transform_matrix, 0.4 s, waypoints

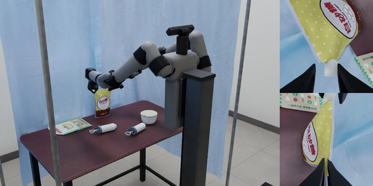R 626 43 193, 37 62 -69, 91 -11 39, 4. L 646 158 206, 43 -28 -86, -65 57 -51, 33. Camera -1088 1148 907, 73 -59 -34, -63 -78 0
right matrix: -0.172 0.913 0.370 0.626 0.774 -0.108 0.624 0.043 0.610 0.394 -0.688 0.193; gripper: 0.004
left matrix: -0.628 -0.646 0.433 0.646 -0.775 0.567 -0.279 0.158 -0.065 -0.512 -0.857 0.206; gripper: 0.033

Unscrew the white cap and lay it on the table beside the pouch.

right matrix: -0.172 0.913 0.369 0.627 0.773 -0.108 0.625 0.043 0.611 0.393 -0.688 0.193; gripper: 0.000
left matrix: -0.789 -0.247 0.562 0.644 -0.546 0.701 -0.459 0.162 -0.281 -0.669 -0.688 0.202; gripper: 0.034
